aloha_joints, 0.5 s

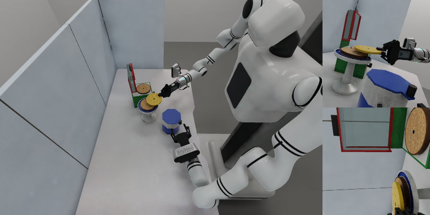R joints 0 98 -135 -62 13 -45 106, 386 -136 145, 78 62 -9, -7 -6 -100, 6. L joints -22 -120 51 19 105 92 -57, 287 43 89, 22 -96 -19, -92 -27 28, 62. Camera 375 431 730, 0 -64 -77, -100 -1 0
[-0.389, -2.088, 0.897, 0.335, 1.827, 1.612, -0.997, 1.00, -0.005, 1.711, -2.357, -1.090, 0.223, -0.792, 1.853, 0.09]

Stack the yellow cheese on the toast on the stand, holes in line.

[-0.389, -2.088, 0.897, 0.335, 1.827, 1.612, -0.997, 1.00, 0.018, 1.761, -2.345, -0.997, 0.228, -0.851, 1.846, 0.00]
